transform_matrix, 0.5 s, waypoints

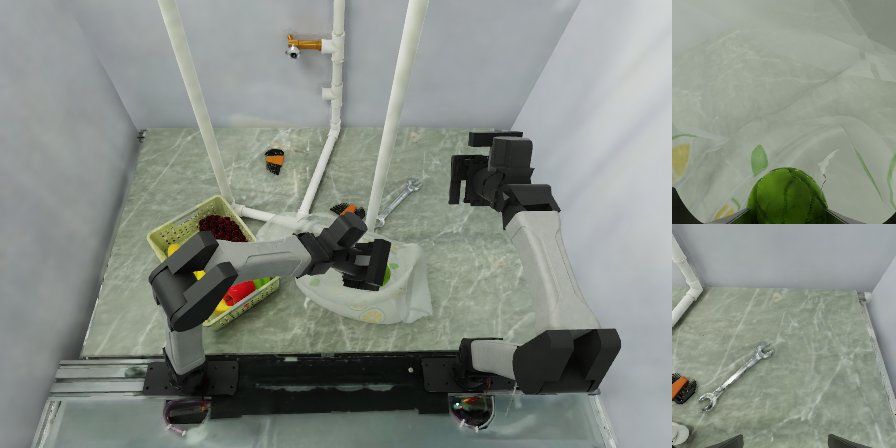R 337 -303 233, 75 1 -66, 2 -100 1, 74. L 227 -101 61, 1 -77 -64, -92 24 -31, 57. Camera -177 18 953, 52 -3 -86, -2 -100 3
right matrix: 0.658 0.022 0.753 0.337 0.022 -1.000 0.010 -0.303 0.753 0.010 -0.658 0.233; gripper: 0.074
left matrix: -0.390 -0.921 0.008 0.227 -0.589 0.243 -0.771 -0.101 0.708 -0.305 -0.637 0.061; gripper: 0.057

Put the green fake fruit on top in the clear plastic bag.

right matrix: 0.659 0.022 0.752 0.337 0.022 -1.000 0.010 -0.303 0.752 0.010 -0.659 0.233
left matrix: -0.395 -0.919 0.004 0.227 -0.583 0.248 -0.774 -0.101 0.710 -0.308 -0.634 0.061; gripper: 0.067
